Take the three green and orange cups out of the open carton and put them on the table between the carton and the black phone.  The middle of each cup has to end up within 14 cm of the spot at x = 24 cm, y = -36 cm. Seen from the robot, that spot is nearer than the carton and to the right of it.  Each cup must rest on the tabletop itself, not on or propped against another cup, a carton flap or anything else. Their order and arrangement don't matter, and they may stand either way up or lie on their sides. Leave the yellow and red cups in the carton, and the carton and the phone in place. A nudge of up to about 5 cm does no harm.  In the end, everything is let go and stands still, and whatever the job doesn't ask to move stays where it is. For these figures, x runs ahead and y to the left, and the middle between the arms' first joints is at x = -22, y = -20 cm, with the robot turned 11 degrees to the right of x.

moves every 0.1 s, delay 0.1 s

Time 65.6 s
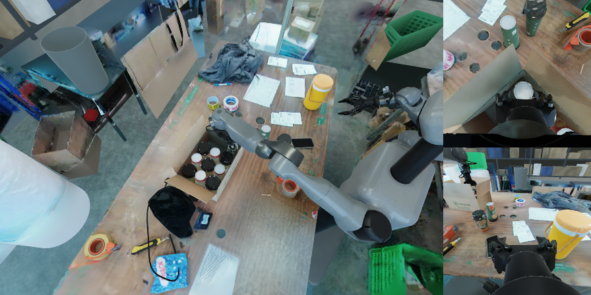C560 R668741460423557527531496595090e778711365 L515765407522597509533501406072e554671336

L502504499e496503496
L501504499e495504495
L504503501
L503502500
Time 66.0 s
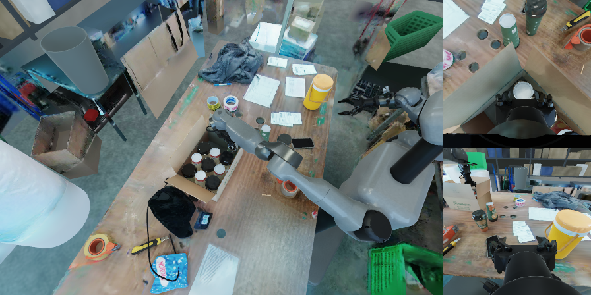C560 R668741460423557527531496595090e778711365 L515766407522597509533501406072e553672335

hold
hold
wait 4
L500499500500500500473
L500499500500500500473
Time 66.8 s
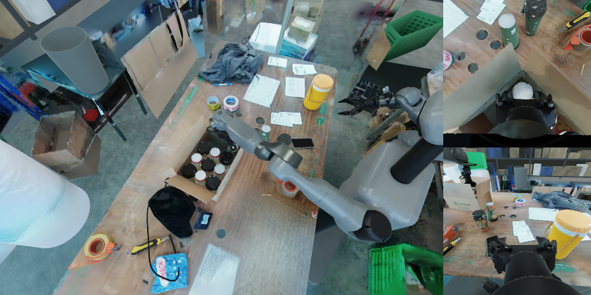C560 R668741460423557527531496595090e778711365 L516766407522597509533501406069e553672335

L500500500500500500480
L500500500500500500486
L500500500500500500486
L500500500500500500486
L495495502500499500490
L491490504
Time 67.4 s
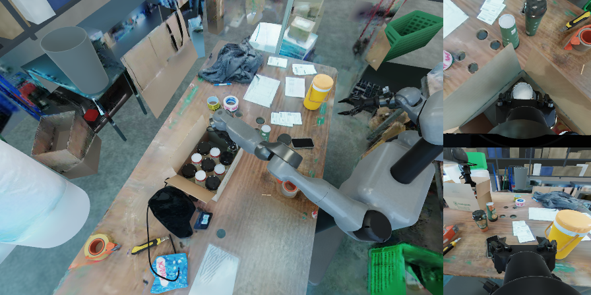C560 R668741460423557527531496595090e778711365 L515766407522597509534501406060e553672335

L486484509501492500490
L485481511501485500490
L485477509501481501490
L487476508501481501490
